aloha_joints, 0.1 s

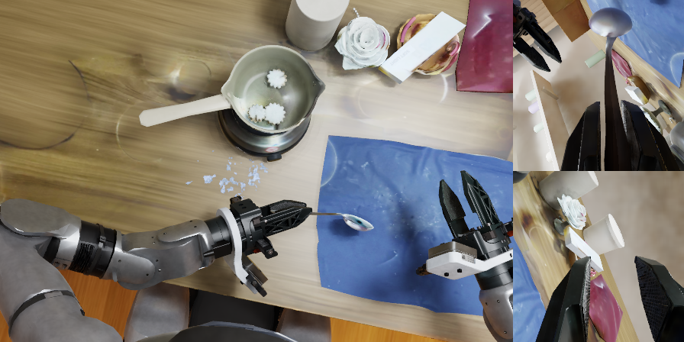R joints 5 -67 11 15 -4 -49 -8, 282 -231 146, 84 53 -9, 33 -38 86, 30. L joints -48 50 -97 -26 79 34 -6, 212 -53 93, 49 -84 -24, 35 44 -83, 13. Camera 141 33 870, 14 -2 -99, 21 -98 5
[-0.839, 0.869, -1.699, -0.458, 1.383, 0.585, -0.107, 0.16, 0.095, -1.161, 0.197, 0.256, -0.074, -0.855, -0.148, 0.37]

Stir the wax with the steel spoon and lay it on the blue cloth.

[-0.786, 0.847, -1.680, -0.421, 1.399, 0.566, -0.048, 0.00, 0.095, -1.161, 0.197, 0.256, -0.074, -0.855, -0.148, 0.37]
